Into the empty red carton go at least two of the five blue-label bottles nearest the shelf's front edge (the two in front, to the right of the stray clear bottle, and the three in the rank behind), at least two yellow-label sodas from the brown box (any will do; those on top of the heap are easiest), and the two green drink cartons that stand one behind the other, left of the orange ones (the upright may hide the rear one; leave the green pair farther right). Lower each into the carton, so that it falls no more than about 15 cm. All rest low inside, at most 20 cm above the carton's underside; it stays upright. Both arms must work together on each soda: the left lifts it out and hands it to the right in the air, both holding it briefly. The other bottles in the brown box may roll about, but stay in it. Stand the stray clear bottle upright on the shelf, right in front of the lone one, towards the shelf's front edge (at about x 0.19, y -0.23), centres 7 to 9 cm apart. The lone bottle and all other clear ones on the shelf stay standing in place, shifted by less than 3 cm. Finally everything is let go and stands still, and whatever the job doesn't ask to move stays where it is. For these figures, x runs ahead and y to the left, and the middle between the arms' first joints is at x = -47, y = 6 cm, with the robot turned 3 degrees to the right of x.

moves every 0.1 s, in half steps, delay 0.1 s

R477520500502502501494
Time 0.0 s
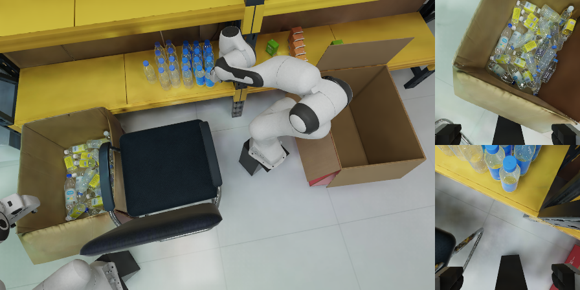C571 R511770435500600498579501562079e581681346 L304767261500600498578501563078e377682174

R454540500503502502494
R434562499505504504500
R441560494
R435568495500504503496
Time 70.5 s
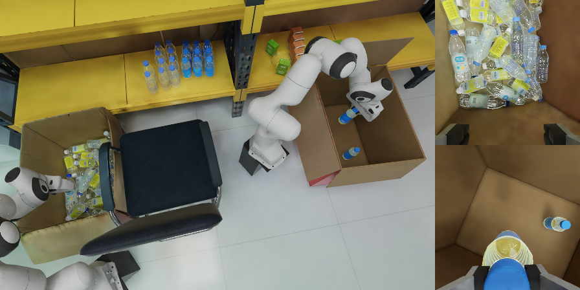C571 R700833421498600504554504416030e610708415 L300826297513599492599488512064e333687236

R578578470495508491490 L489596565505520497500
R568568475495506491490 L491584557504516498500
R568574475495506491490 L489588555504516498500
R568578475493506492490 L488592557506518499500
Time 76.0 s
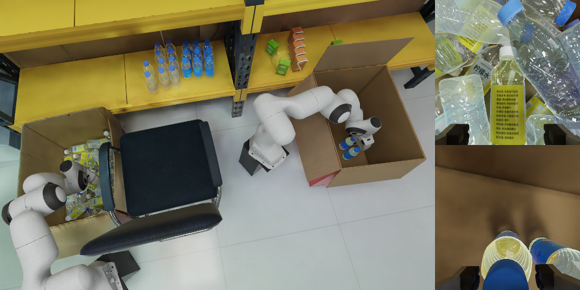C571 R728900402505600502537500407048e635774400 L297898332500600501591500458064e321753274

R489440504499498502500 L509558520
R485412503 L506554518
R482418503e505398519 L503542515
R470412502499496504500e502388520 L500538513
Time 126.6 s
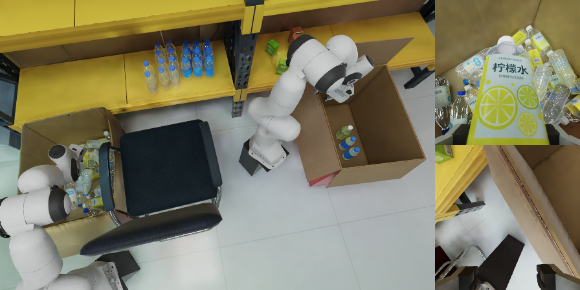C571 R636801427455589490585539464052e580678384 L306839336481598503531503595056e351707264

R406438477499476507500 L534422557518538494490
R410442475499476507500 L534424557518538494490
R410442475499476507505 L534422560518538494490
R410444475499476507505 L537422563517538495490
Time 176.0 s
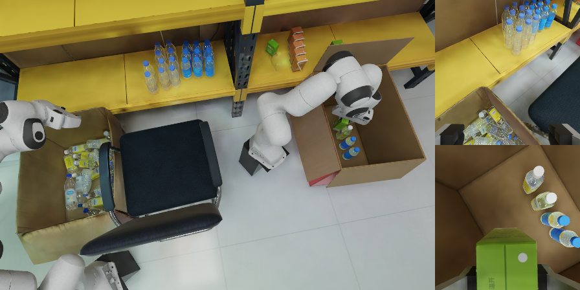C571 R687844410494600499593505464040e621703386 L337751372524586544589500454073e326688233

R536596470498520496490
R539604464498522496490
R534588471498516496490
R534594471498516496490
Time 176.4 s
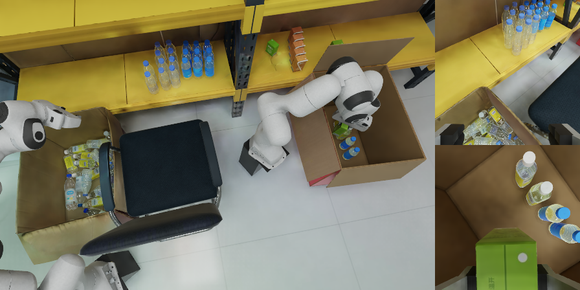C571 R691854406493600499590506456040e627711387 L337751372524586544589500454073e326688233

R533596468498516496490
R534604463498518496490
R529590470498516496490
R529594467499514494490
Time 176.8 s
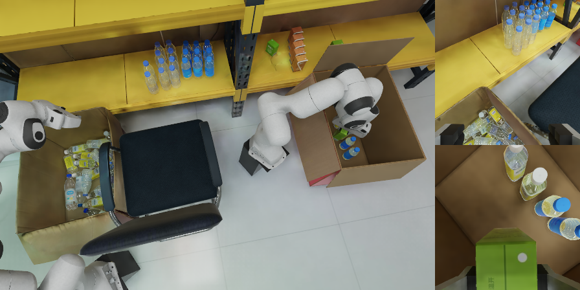C571 R694865401492600499587506450040e633720386 L337751372524586544589500454073e326688233

R530598465499514494490
R531604461498516496490
R526590467498512496490
R526594464498512496490
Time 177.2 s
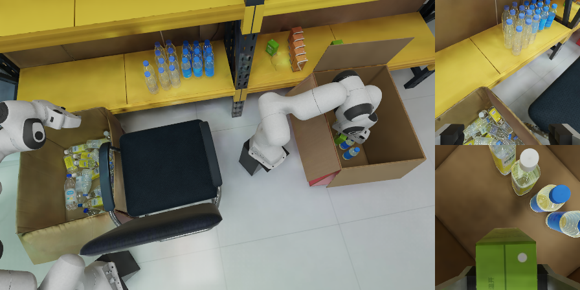C571 R697875397492600500584506445040e637729384 L337751372524586544589500454073e326688233

R525598461498512496490
R528606458498512496490
R523592465497510495490
R521596463497508495490
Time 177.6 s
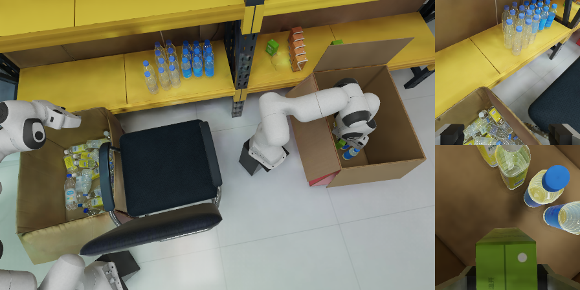C571 R700885392492600500581507441040e640739382 L337751372524586544589500454073e326688233

R520600462497506495490
R520604459497506495490
R516592464498506496490
R513588464498504496490
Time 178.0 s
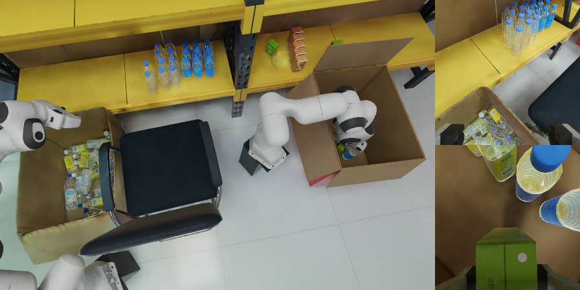C571 R703896387492600500579506439040e642750380 L337751372524586544589500454073e326688233

R512578469
R510570472
R509562476
R505556478
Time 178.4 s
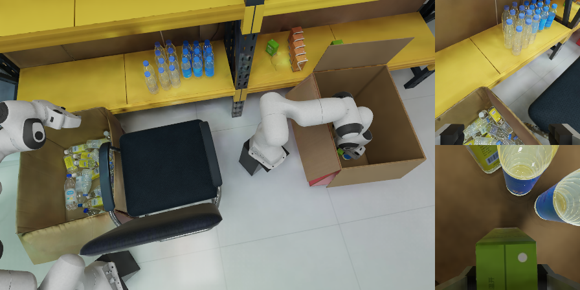C571 R705904383493600500577506437040e642759377 L337751372524586544589500454073e326688233

R502550481
R499546482
R498544483
R498544483
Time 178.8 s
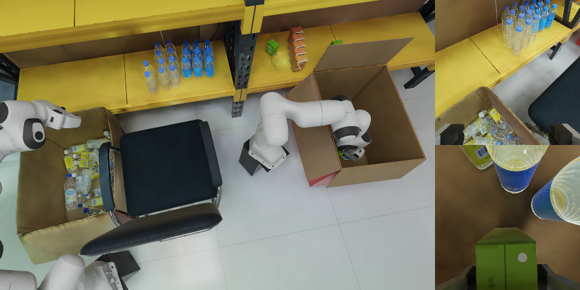C571 R706908381493600500577505437040e642763376 L337751372524586544589500454073e326688233

R498544483
R496540486
R494534488
R493528489
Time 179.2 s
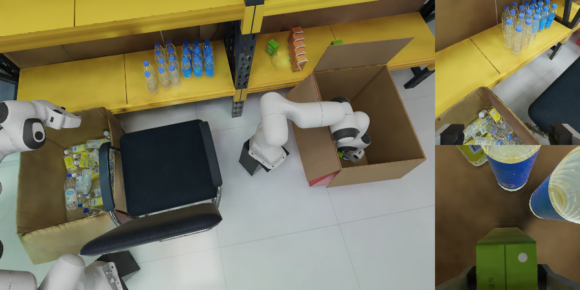C571 R706910380493600500577505436039e642766376 L337751372524586544589500454073e326688233

R492526491
R492524491
R492522491
R495516493
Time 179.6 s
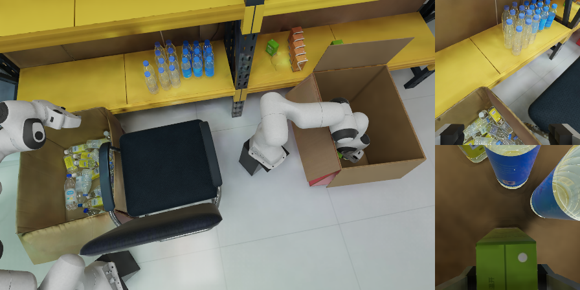C571 R706912380493600500577505437039e642768375 L337751372524586544589500454073e326688233

R499508494
hold
hold
R500502500498500499525
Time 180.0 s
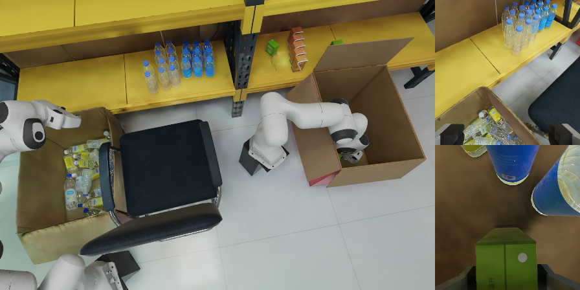C571 R705913379493600500578505437039e642769375 L337751372524586544589500454073e326688233

R500502500498500499525
R500502500498500499524
R499502502498500499505
hold
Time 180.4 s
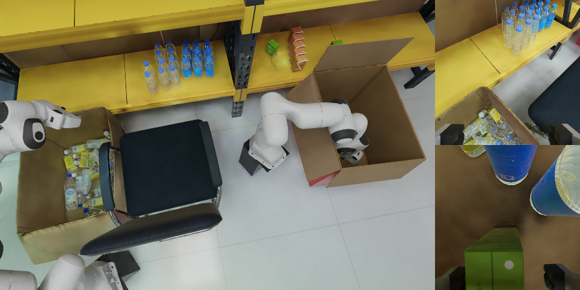C571 R706913379493600500578505437064e642769375 L337751372524586544589500454073e326688233

hold
hold
hold
hold
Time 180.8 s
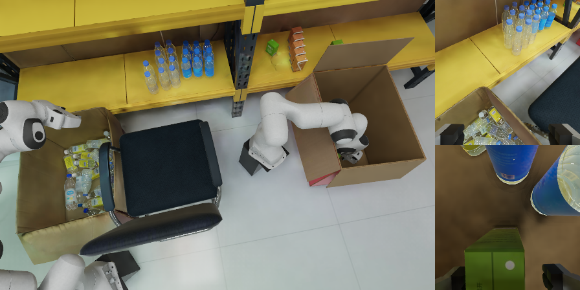C571 R706914379493600499578505438062e642769375 L337751372524586544589500454073e326688233

hold
hold
hold
hold
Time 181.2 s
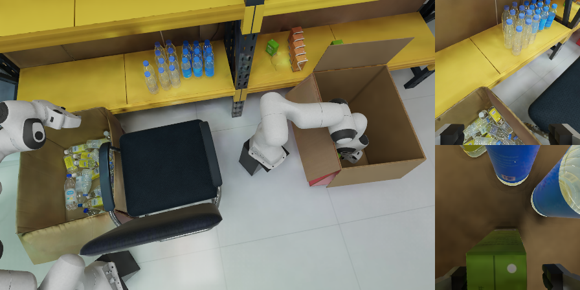C571 R706914379494600499578504437062e642770376 L337751372524586544589500454073e326688233

hold
hold
R500468500
R499438502
R494390508503496500500
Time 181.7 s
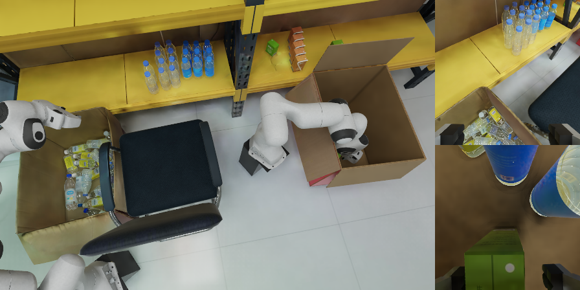C571 R706913379495600499578504437062e642768376 L337751372524586544589500454073e326688233

R487348513504494501500
R474318523506488502500
R468352521505490504500
R456350526506486505500
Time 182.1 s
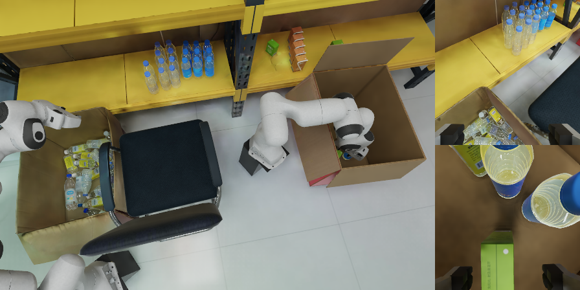C571 R709898381497600499579502439062e642755376 L337751372524586544589500454073e326688233

R445352533509480505500
R440342540512476502500
R436330549514472501505
R445368533512478502505
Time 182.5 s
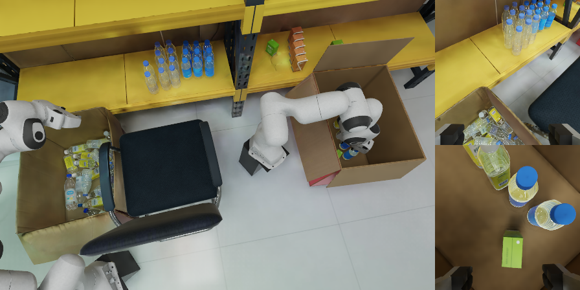C571 R705879386498600501583503445063e640736376 L337751372524586544589500454073e326688233

R441366532512476502500
R435364533514472501500
R428352542516468500500
R421340547516464500500
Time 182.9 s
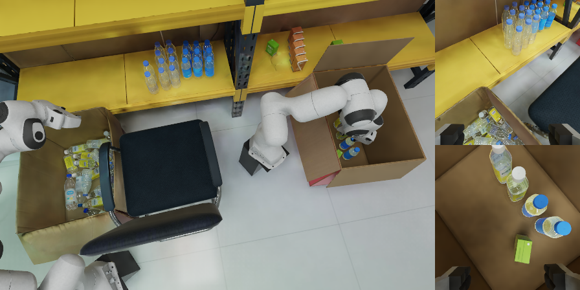C571 R700861393498600506589504454065e633719375 L337751372524586544589500454073e326688233

R435376530510472500500
R430376531509472502500
R419378535506470502500
R410368546506466499500
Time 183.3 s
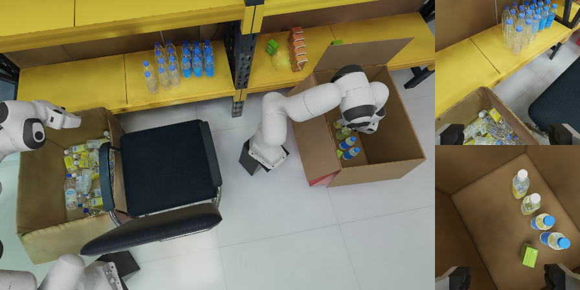C571 R693844401500599512594504467065e624704373 L337751372524586544589499454073e326688233

R396360553502464497505
R414392531501472498505
R407396531498474496500
R396402535495474493500
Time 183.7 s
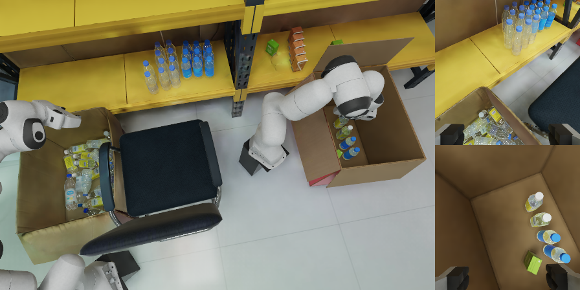C571 R684827411502599513598501481069e611692373 L337751372524586544589499454073e326688233

R381398546493470489500
R381408546491472485500
R386420537490476484500
R395432529489480481500
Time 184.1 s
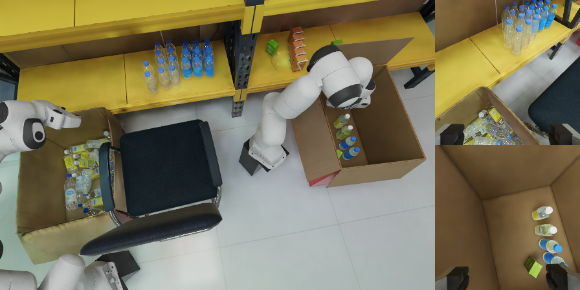C571 R671816420506599511600495495069e597683377 L337751372524586544589499454073e326688233

R418450517491488485500
R421458519491490485500
R420462523491488483500
R414464531488486480500
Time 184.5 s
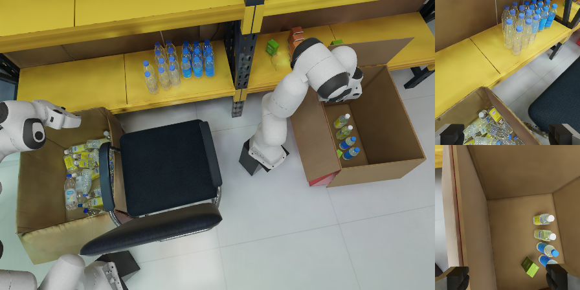C571 R659809426513599508599487503069e583678380 L337751372524586544589499454073e326688233

R426470523487488482500
R424470524487488482500
R428472527488486480500
R424472534486482479500e409492505
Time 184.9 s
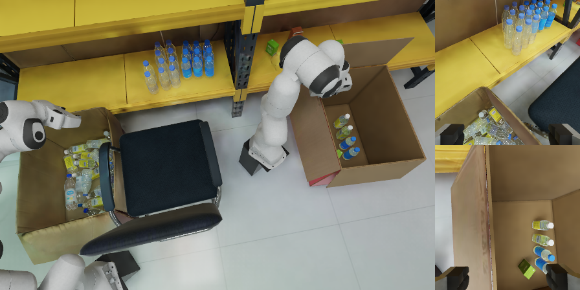C571 R649806433520598506597479510069e574676382 L337751372524586544589499454073e326688233

R436476523488486483500e422494502
R438478527488486483500
R440480531488484483500
R438482540488482483500
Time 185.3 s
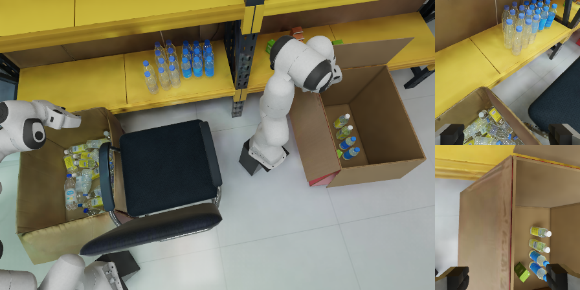C571 R639804442527596505594473519069e566676384 L337751372524586544589499454073e326688233

R448484530488486486500
R450488531488486486500
R451490535486484486500
R448492546484482485500
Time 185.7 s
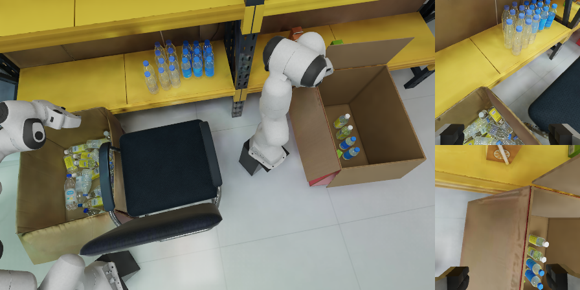C571 R630803451531595506591468528069e562676385 L337751372524586544589499454073e326688233

R464490535486486486500
R472492542486486486500
R477494545484486488500e510502510
R474500556486484489500e531502512
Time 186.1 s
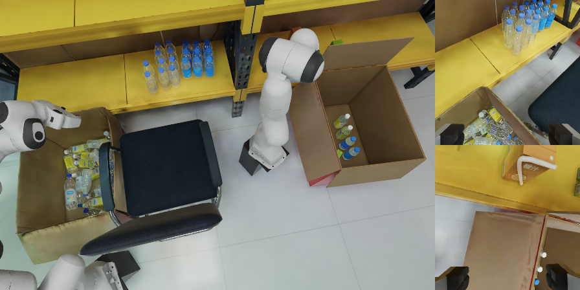C571 R621802459535593507586465538069e559676387 L337751372524586544589499454073e326688233

R479502549488488493500
R474512558488488498500
R473518566489486501500
R470522576489486504500
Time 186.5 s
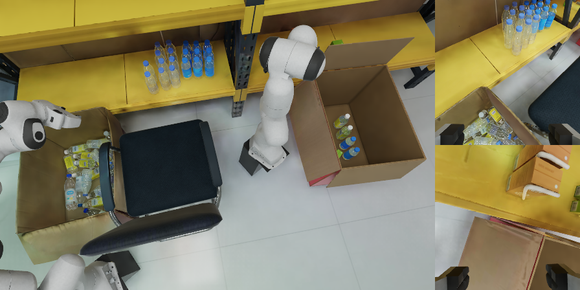C571 R615802468541591506579461546069e562677388 L337751372524586544589499454073e326688233

R478520567489488507500
R477520571490490510500
R473522576490488510500
R464524584490488510500e613540538
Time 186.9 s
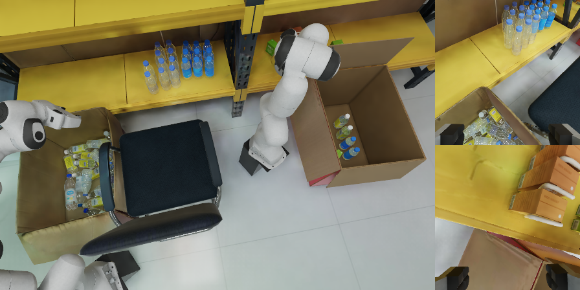C571 R610803478541591507576462553069e575678390 L337751372524586544589499454073e326688233

R470522570491490508500e587538538
R471524572491490508500
R474522574489490507500
R472522580488490508500
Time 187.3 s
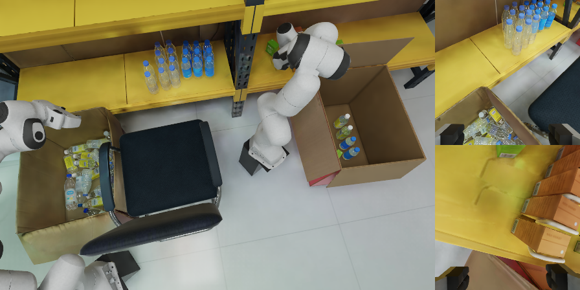C571 R604805489537593508574466558069e587683395 L337751372524586544589499454073e326688233

R479522568488492508500
R478524572488492511500
R480526576488490516500
R477526587488488518500
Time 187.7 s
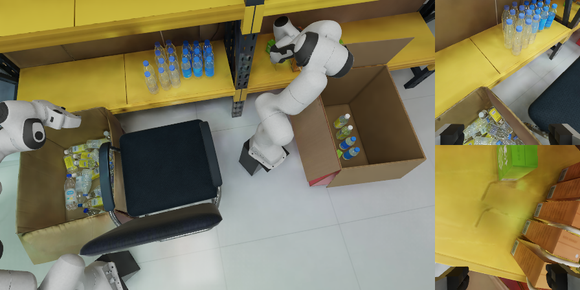C571 R599807500533594508573470561069e594689402 L337751372524586544589499454073e326688233

R481522572488490516500e543556555
R479524575487492520500e541560558
R475522577486494524500
R472520580486496527500
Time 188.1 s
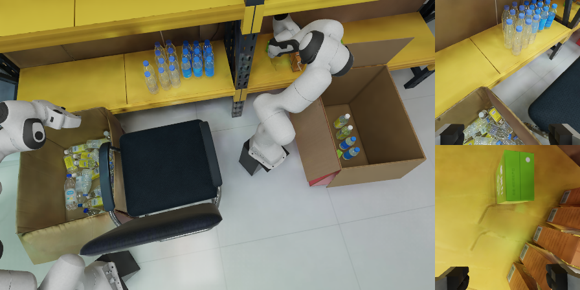C571 R595810511526596508572475565069e600696409 L337751372524586544589499454073e326688233

R475516570486496524500
R479516562486496524500
R481516553486496524500
R483512548487496526500
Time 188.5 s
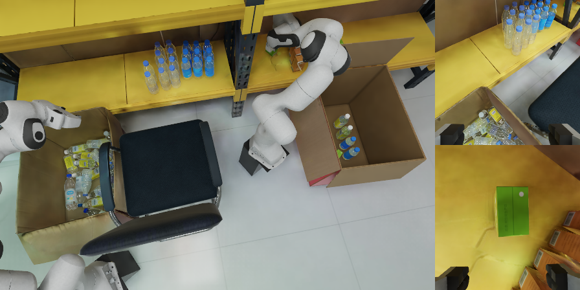C571 R591811522517598506573483566069e604704416 L337751372524586544589500454073e326688233

R486510540487498523500
R489506533489498520500
R489502527489496517500
R488500521489496517500
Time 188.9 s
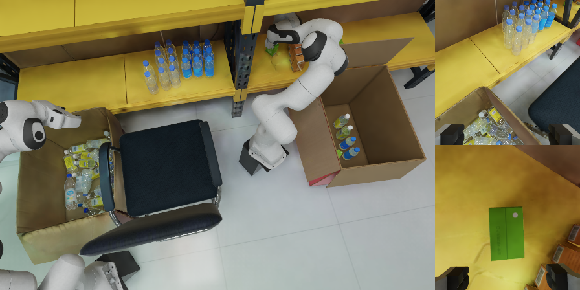C571 R589813528509599505574490566069e606710420 L337751372524586544589500454073e326688233

R488498518490496515500
R488498518490496515500e499520517
R489498517490496515500
R491496511490496513500
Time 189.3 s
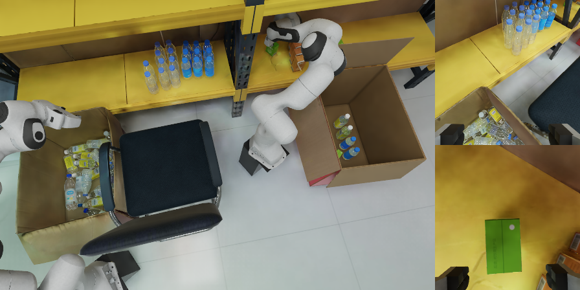C571 R588814531505600504575493566069e607713422 L337751372524586544589500454073e326688233

R495496506490496510500
R496496502490496510500
R496496499491496508500
R497496498491496508500
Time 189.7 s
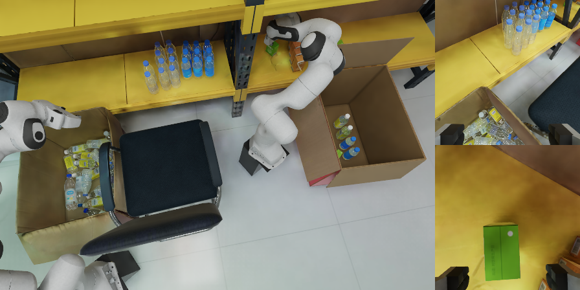C571 R588814533504600504575495566069e607714424 L337751372524586544589500454073e326688233

R497496498491496508500
R498496499494496508500
R497496500496496505500
hold
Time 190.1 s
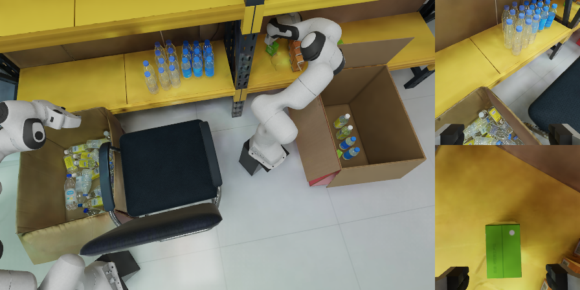C571 R588814533501600501574499567069e606714424 L337751372524586544589500454073e326688233

R496500499
R496498499
hold
hold
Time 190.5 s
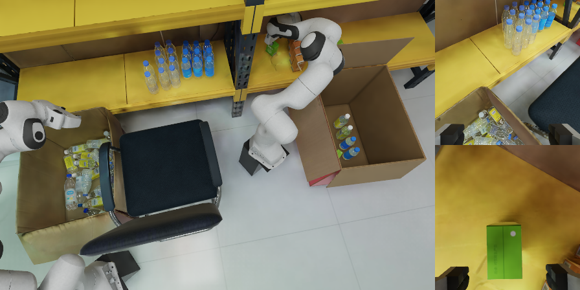C571 R587814533500600500573500568069e607715424 L337751372524586544589500454073e326688233

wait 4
R500518500
R497534500
R497544500
R498548503
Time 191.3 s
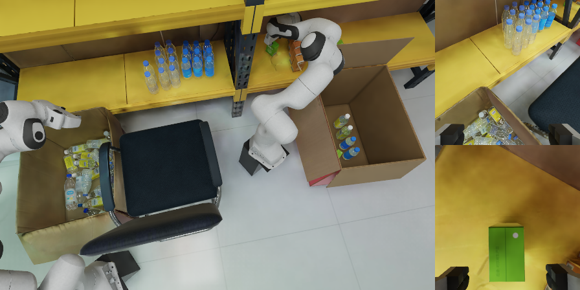C571 R586815532499600499573501568069e607715425 L337751372524586544589500454073e326688233

R499546507
R498538512505500497500
R500532516507500495500
R500528516508500493500
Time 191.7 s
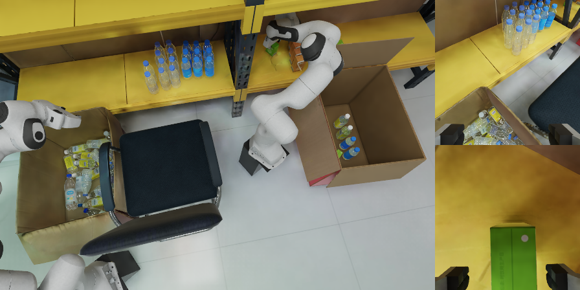C571 R585821531497600497574505568069e608718426 L337751372524586544589500454073e326688233

R503528515506500492500
R503528515506500492500
R503524515507500491500
R506518515509500492500
